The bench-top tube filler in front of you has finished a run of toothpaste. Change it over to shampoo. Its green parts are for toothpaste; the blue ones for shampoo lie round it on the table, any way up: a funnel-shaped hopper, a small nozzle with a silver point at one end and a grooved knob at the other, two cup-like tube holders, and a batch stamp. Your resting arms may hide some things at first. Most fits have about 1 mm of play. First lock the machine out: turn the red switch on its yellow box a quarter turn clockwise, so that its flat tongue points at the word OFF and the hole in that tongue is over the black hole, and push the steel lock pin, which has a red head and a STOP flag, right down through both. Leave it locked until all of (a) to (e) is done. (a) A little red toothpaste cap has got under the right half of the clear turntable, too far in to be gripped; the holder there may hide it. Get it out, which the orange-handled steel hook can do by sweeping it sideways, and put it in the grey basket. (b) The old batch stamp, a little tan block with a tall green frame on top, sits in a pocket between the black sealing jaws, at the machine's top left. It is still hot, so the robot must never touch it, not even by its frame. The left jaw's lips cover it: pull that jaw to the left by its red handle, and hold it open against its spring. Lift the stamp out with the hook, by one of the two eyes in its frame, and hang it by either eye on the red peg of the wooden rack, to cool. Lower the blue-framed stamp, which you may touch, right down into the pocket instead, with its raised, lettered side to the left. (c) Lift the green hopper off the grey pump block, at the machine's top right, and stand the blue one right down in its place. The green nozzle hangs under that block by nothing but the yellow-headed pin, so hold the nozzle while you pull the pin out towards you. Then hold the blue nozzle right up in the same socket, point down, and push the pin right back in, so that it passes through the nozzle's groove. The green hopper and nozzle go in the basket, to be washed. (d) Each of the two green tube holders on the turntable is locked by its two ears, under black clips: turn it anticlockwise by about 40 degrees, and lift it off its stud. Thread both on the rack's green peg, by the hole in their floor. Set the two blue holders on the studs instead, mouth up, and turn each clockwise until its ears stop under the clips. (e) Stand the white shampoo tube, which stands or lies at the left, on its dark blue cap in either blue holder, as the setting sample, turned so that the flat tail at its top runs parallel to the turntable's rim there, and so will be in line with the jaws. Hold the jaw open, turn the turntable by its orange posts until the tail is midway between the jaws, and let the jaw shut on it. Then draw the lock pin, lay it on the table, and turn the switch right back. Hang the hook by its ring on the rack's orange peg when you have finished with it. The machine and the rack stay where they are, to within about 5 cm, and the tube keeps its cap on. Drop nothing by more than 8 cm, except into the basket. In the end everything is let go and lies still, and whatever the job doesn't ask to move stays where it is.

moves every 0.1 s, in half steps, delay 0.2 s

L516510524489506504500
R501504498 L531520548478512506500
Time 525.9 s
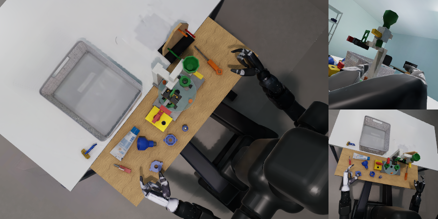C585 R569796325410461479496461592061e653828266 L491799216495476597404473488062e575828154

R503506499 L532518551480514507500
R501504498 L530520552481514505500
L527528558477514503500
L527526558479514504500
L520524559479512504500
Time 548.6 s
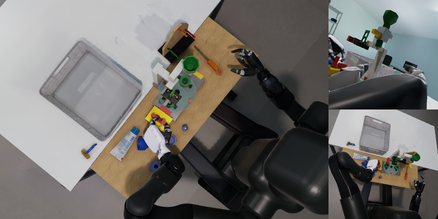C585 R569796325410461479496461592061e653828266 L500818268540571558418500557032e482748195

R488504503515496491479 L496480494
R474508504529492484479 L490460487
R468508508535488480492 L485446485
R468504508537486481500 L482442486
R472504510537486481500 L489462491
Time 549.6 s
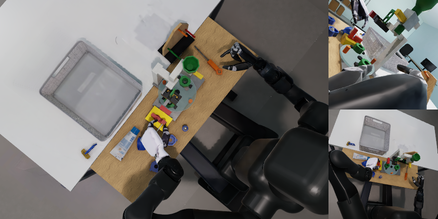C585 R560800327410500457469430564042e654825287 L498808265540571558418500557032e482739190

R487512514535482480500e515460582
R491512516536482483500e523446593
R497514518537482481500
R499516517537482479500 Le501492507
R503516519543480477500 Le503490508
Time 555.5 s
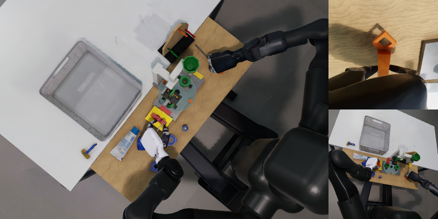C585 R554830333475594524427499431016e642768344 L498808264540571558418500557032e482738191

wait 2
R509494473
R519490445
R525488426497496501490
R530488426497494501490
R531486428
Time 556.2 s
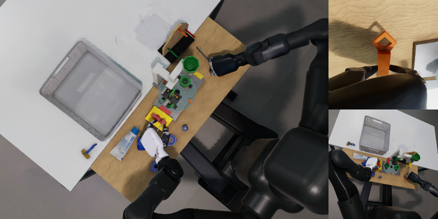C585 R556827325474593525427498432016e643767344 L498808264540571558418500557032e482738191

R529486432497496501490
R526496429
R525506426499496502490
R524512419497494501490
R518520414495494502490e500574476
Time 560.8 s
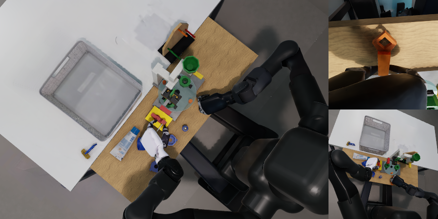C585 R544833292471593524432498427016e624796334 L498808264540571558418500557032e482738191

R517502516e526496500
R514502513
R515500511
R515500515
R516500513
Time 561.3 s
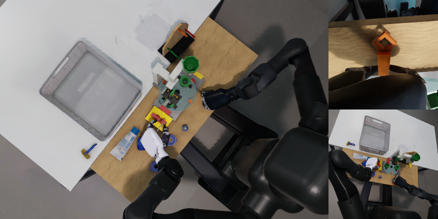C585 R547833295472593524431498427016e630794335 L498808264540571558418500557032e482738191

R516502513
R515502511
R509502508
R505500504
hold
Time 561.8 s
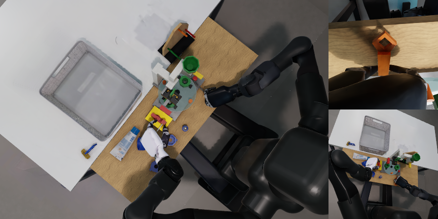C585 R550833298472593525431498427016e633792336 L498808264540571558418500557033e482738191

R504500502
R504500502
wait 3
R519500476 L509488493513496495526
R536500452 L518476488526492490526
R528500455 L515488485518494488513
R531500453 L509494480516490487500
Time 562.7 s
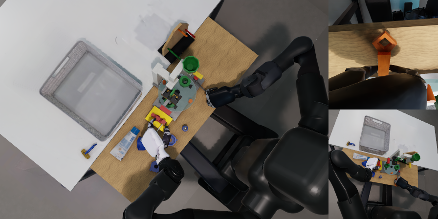C585 R553832295472592527431500428016e635793335 L501805265541565564418496557055e482743187

R542498453 L512488483523490488500
R543498451 L512490483522488485500
R521476483491494505490 L509500480518488484500
R494450519491490511490 L513494484520488485500
R484442543496492514490 L511496485517488486500
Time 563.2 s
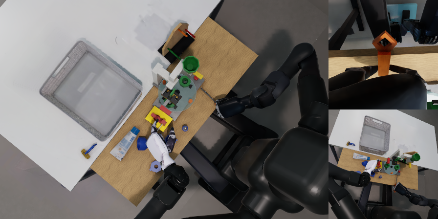C585 R562832285472594521433497426016e639795333 L504801262542549577414494551056e483762172

R481438544500492511490e509434534 L506500487519490482500
R480432535498488506490e500430535 L500502489519494482500
R478424532498484506490 L497502492520496485500
R480420522498484504490 L488502497519500486500
R482420512499484502490 L482506501516508487500
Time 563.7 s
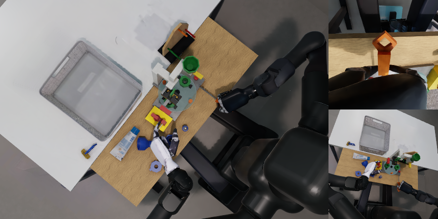C585 R559816289464593509443486419017e641782340 L506798261542529586411496545056e487776163

R482416501499482502490 L475506502516510489500
R483442504503488503490 L477504499509504495500
R476446496508492506490 L482496505509504495500e510514487
R476442479507494503490 L488484519513510490500e509516495
R469426467510492507490 L483480523516510487500
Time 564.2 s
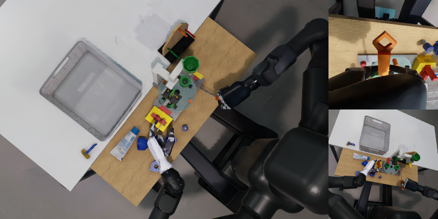C585 R557802290466594503451486414017e635768345 L503798262551514585415498552056e489779159

R474446476508492508490e443464510 L487490514512506492500
R471446472508492506490e432462506 L492482518512504492500
R470442468511494500490 L497472527514506487500
R464428458513490506490 L498464534518506484500
R470448468508492508490 L499474523513504490500e507526514
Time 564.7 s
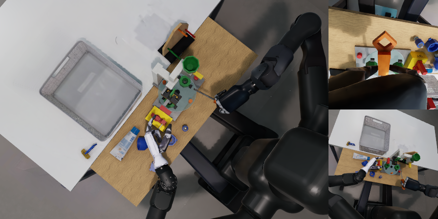C585 R553790284469595509454493411017e621761347 L501794267558499582418500558056e490781160

R472458468504494506490e427506488 L500488511505502498500e510524502
R473464471504496500490e429490487
R471460472504494502490
R472462479506496502490
R476470485
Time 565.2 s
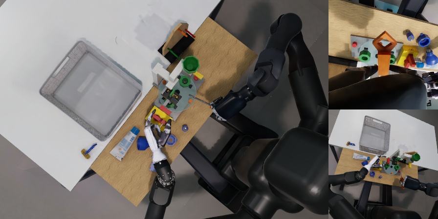C585 R547781278468594512459498409017e606758345 L501790270559492580419500559056e490785162

R477482492
R480492500 Le508514497
R481498505 Le509516495
R481498505
R481498505
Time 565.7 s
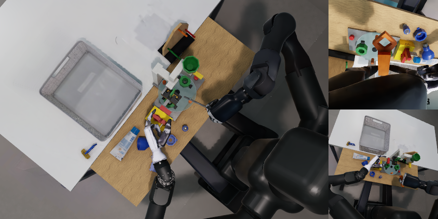C585 R543777277467593514459499409017e599755344 L500790271559492580419500559056e491786162

R481498505
R488500503
R493500501
R494500499
R494498499
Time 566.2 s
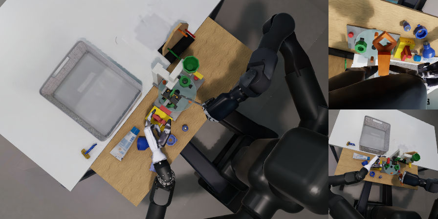C585 R541777278467593514459499409017e599755344 L501790270559492581419500559056e492786161

R496498498
hold
hold
L510500511
L521500522
L521500531
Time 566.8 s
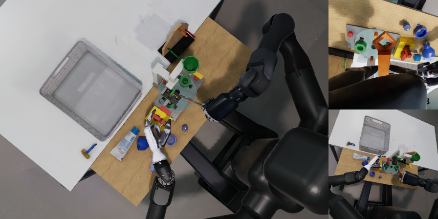C585 R540777278467593514459499409017e599755344 L501790271559492581419500559056e492787163

L517496531
L510498522
L504498511
hold
L497502501497498501460
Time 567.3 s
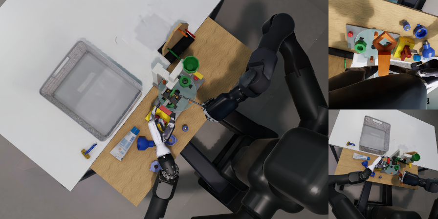C585 R540777278467593514459499409017e599755344 L505790276559491580420500560056e492790168

L498502499497498501460
L500502500500500500460
L498502499500500500460
L498502499500500500460
L494500493
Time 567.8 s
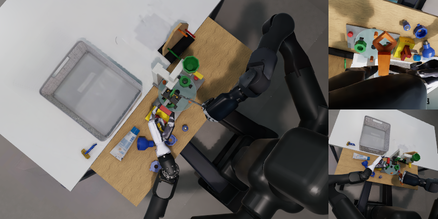C585 R540777278467593514459499409017e599755344 L504790277559492581419500559046e491789168

L490500487
L487500484
L490500487
L492500488
L490500487
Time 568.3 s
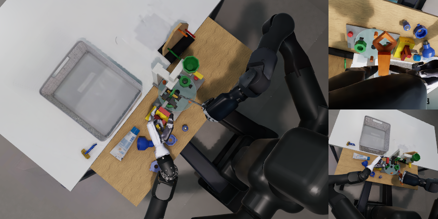C585 R540777278467593514459499409017e599755344 L503790275559492580419500559046e491788166

L489500484
L490500487
L493500491
L498500495
hold
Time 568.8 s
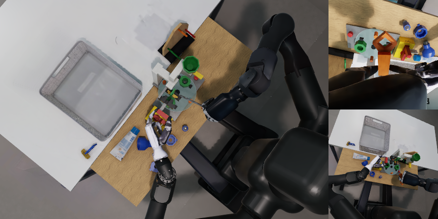C585 R540777278467593514459499409017e599755344 L501790272559492580419500559046e491787164

hold
hold
hold
hold
L497502497
L497502497
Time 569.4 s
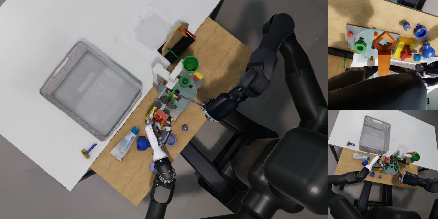C585 R540777278467593514459499409017e599755343 L501790272559492580420500559046e491787163

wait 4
R488498503498498504490
R478496506499498506490
R471498511
R468502514
R465502515
R465502515e496482500
R478486510e499464502
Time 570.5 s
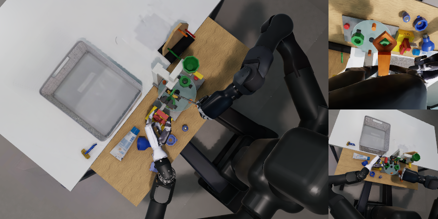C585 R533776280463592514460498408017e598755343 L501790272559492580420500559046e491787163

R493470512
R499458508
R500456504
R500452504e506444501
R500448504e509440499
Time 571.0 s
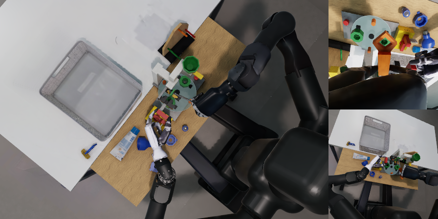C585 R531771281465593512460497408017e598749343 L501790272559492580420500559046e491787163

R517458496
R534472486
R545488482
R541492485
R533494488
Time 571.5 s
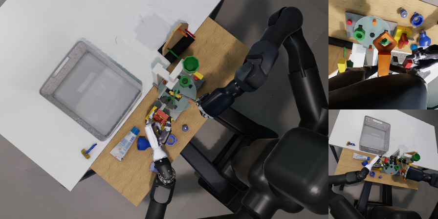C585 R536765278465593513460497408017e600741343 L501790272559492580420500559046e491787163

R519494495
R515494496
R515496496
R517496496
R517496496
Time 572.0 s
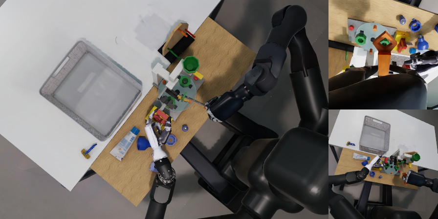C585 R542764276464592513460497408017e602739344 L501790272559492580420500559046e491787163

R514496497
R515496496
R512496497
R507496499
R504496502
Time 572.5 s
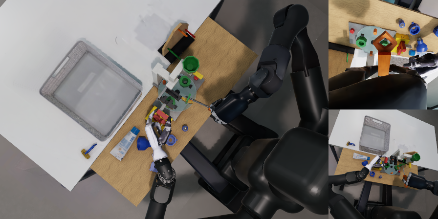C585 R545764275464593513461498408017e602738344 L501790272559492580420500559046e491787163

R501496503
R501496503
hold
hold
hold
hold
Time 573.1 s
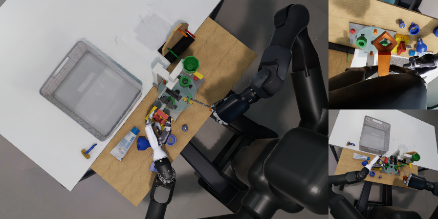C585 R546764275464592513460498408017e604738344 L501790272559492580420500559046e491787164

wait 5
R519522512498496495490 L506500507
R535542526496492489490 L513498516
R531538524496496489490 L511498516
R523542534494502493490 L513500516
R521552537494498498490 L514500517
R517546531495502496490 L510498513
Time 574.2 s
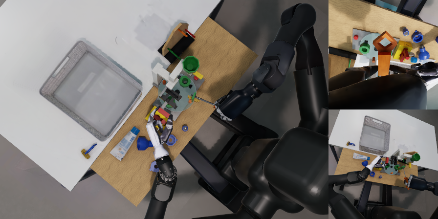C585 R551769278467594510464497407017e612742346 L503790275559492580420500559046e491788166

R515548537493506495490 L506500507
R511552544496506500490 L503500503
R511546535495506496490
R512548538494510498490 L501498503500500500519
R507548549496512505490e565512495 L501500503500500500519
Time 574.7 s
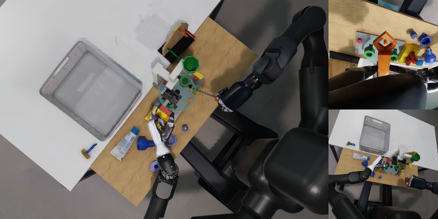C585 R553780287468594507462494408017e625750348 L504790276559492580419500559046e491789168

R511544540496510498490e554498497 L502500501500500500515
R514538549499516497490 L500500500500500500505
R504530561501520507490
R506528546499516502490
R512530547501516498490
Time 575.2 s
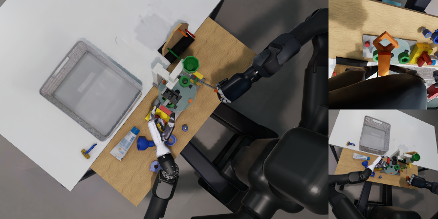C585 R553787298462592511454492412017e636753347 L504790276559492580419500559056e491789168

R507528560503518503490e541484491
R505520548501516503490e529478493
R510524552503514497490
R506522561506514501490
R505520548504512500490
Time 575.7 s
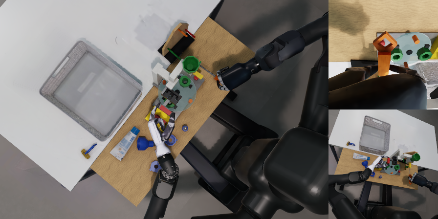C585 R555793309463592516444492418017e644752345 L504790276559492580419500559056e491789168

R508528547502512496490
R507534555502512494490
R507528544502508494490
R508530543502506494490e504488500
R508534547502506494490e503488499
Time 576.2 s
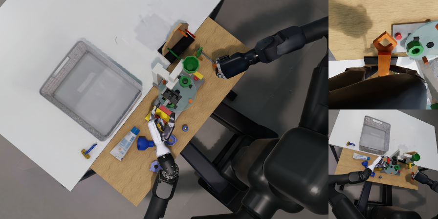C585 R555798322466591523435495424017e647751344 L504790276559492580419500559056e491789168

R504524547503506497490
R497514538 L491500490
R497518532502502496490 L484502482
R499520528 L479504478
R497518518e488490503 L480504481498496499500
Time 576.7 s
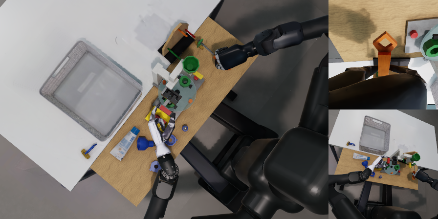C585 R556803332470592526432498427017e647750344 L504790275560492579420500560056e491789167

R493512512e485486504 L484504482
R486500512 L485500485
R481490509 L485500485
R484496506 L487500486
R487502505 L487502486e508506482
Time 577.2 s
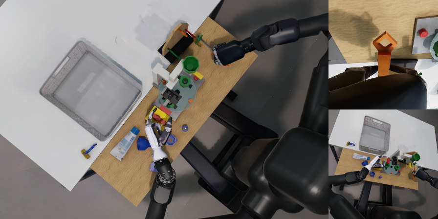C585 R554806336471592526431499427017e645749345 L501790271559492580420501559056e492787162

R489502504 L488502486e510508482
R494502499e488488503 L491504490
R497502497e490486502 L495502496
R496496498 L496500498
R494494499
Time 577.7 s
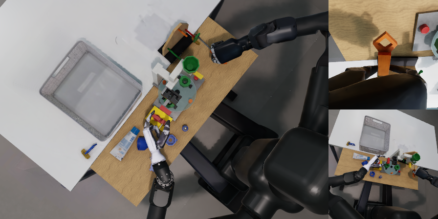C585 R553807337472593525432500427017e643749345 L499791269559492580419501559056e493788160

hold
hold
hold
hold
hold
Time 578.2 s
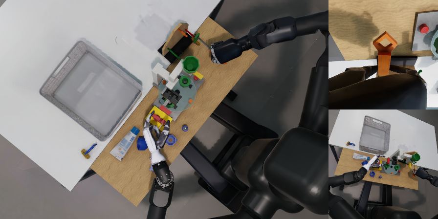C585 R553806337471592526432499426017e643748346 L499790269559492581419501559056e493788160

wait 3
R504500502502502501490
R507502503504504502490
R499504508
R487506514
R483506519
R480506515e474492504
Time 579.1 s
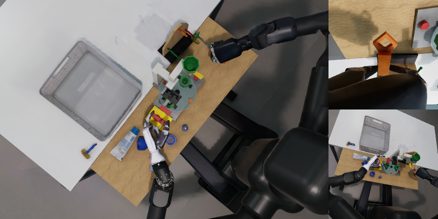C585 R551806339470592527430499428017e642748346 L499791269559492581419501559056e493788160

R480504515e473490506
R477498518
R483506510
R496524500
R502534496
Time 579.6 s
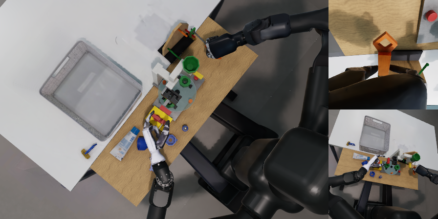C585 R547807343470591528430499428017e638748347 L499791269559492581419501559056e493788160

R503536499
R516524489e500496500
R527512479e512486498
R522504484
R516496489
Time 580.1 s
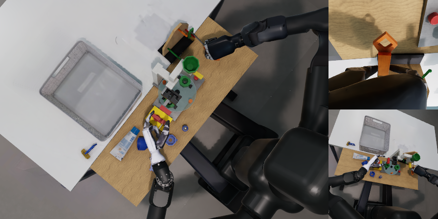C585 R549813341471592527431499428017e637749347 L499791269559492581419501559056e493788160

R521500487
R524502484
R518504493
R516506494
R517506492
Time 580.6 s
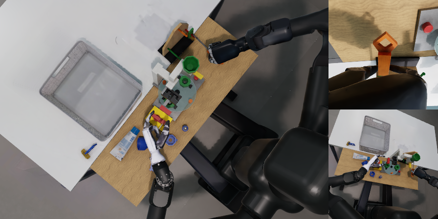C585 R551811338469591527431498427017e639748346 L499791269559492581419501559056e493788160

R517506490
R519506491
R518506493
R515506496
R509506499
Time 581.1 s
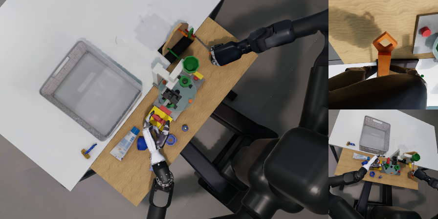C585 R553811336469591527431498427017e641747346 L499791269559492581419501559056e493788160

R507506499
R506506501
R506506501
R504504500
R503502499
